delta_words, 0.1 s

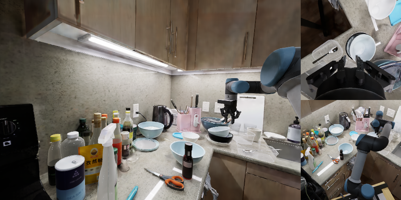R 576 219 854, 5 100 3, -46 -1 89, 35. Camera 405, 0 10 100, 100 -3 0

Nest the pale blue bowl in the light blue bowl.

R left 4 down 10 near 4 tipaway 2 open 1
